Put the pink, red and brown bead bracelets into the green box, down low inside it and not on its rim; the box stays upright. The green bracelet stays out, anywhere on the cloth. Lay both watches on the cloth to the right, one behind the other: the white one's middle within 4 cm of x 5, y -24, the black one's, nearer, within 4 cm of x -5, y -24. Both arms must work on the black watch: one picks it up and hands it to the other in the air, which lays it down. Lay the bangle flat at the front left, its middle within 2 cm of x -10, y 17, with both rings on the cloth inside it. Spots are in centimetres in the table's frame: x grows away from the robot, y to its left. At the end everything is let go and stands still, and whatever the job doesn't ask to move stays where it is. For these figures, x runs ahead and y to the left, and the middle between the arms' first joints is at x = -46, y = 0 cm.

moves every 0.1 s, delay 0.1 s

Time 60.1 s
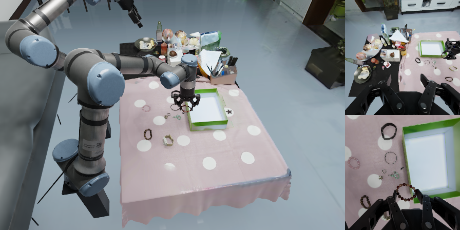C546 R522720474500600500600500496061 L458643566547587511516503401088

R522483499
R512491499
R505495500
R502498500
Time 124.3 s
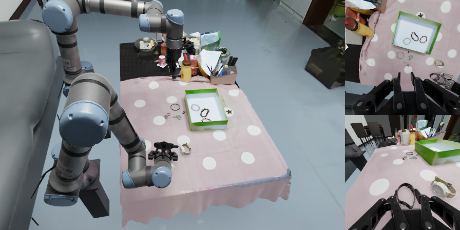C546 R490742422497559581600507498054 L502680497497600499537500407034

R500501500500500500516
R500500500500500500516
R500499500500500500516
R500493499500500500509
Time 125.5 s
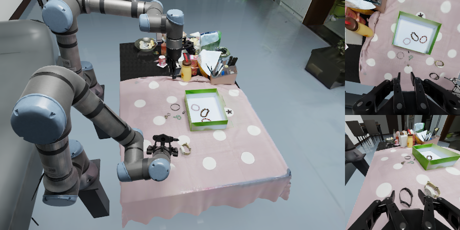C546 R491725417501564577600506493071 L502680497497600499537500407034

R505440470485511496500
R503458478489508497500
R502473486493505498500
R501485492496502499500
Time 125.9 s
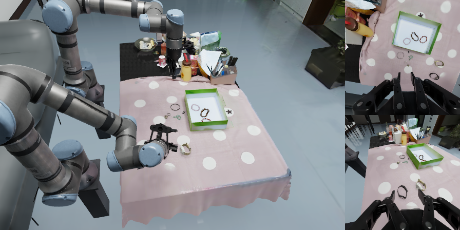C546 R492711410510573568599501484071 L502680497497600499537500407034

R501492496
R501496498
R501498499
hold
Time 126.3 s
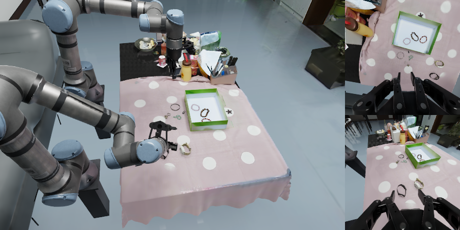C546 R492708408511574566598500483071 L502680497497600499537500407034

hold
hold
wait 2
L500501500501499500500
L501506499501496500500
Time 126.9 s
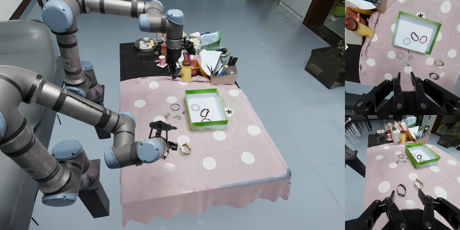C546 R493708408511574566599500483071 L502680497497600499537500407034

L502513498501492500500
L504523497501487500500
L505533496501481500500
L505542495501476500500
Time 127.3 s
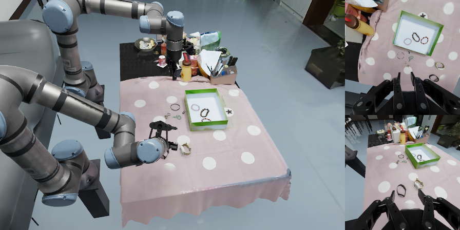C546 R493708409511574566599500483071 L503683496497600500543501409034

L505549494501471499500
L504556493501467499500
L502561493501463499500
L500565492501461499500
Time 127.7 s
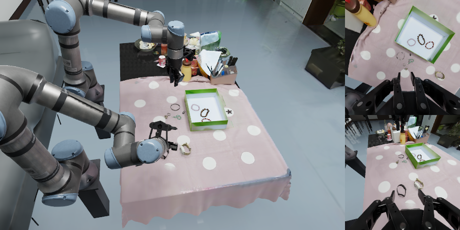C546 R492708409511574566599500483071 L504694495497600500562501422034

L497567492501459499500
L494568492501458499500
L491568492501458499500
L489566493500458499500
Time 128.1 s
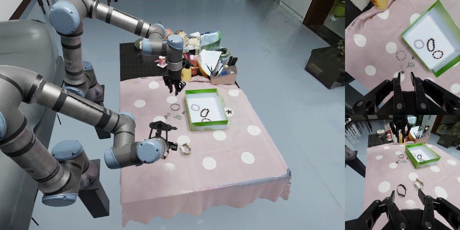C546 R492708408511574566599500483071 L503710493498600500584501447034

L487563493500460499500
L486559494500462499500
L485554494500465499500
L485547495500468499500
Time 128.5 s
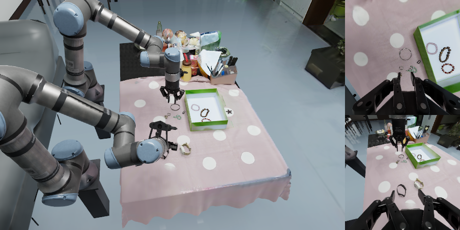C546 R492708408511574566599500483071 L501725492499600500597501478034

L486540495500473500500
L488532496500478500500
L491523497500484500500
L494515498500490500500
